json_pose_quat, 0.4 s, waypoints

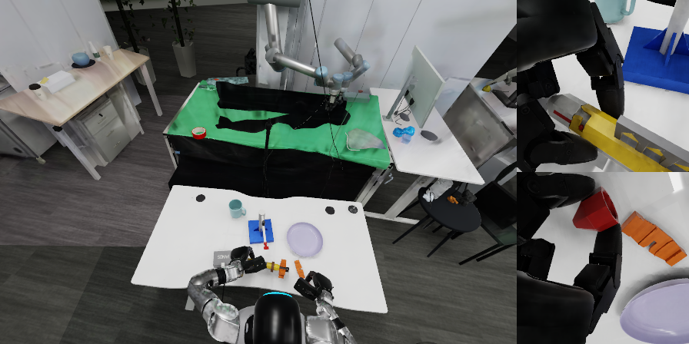R 207 -179 44, 2 45 -89, 99 -12 -3, 28, tips -9 67 131, -8 105 129, -48 45 62. L 289 82 68, -5 -37 -93, -99 11 1, 28, tips 5 -72 131, 6 -104 130, -40 -46 63. Camera -86 56 1163, 66 2 -75, 5 -100 2
{"right": {"position": [0.207, -0.179, 0.044], "rotation": [0.164, -0.732, -0.641, -0.161], "gripper": 0.028, "thumb": [-0.009, 0.067, 0.131], "index": [-0.008, 0.105, 0.129], "middle": [-0.048, 0.045, 0.062]}, "left": {"position": [0.289, 0.082, 0.068], "rotation": [0.144, 0.656, -0.731, 0.123], "gripper": 0.028, "thumb": [0.005, -0.072, 0.131], "index": [0.006, -0.104, 0.130], "middle": [-0.040, -0.046, 0.063]}}

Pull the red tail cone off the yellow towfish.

{"right": {"position": [0.203, -0.185, 0.027], "rotation": [0.168, -0.732, -0.640, -0.162], "gripper": 0.000, "thumb": [-0.010, 0.067, 0.131], "index": [-0.009, 0.105, 0.129]}, "left": {"gripper": 0.000, "thumb": [0.005, -0.072, 0.130]}}
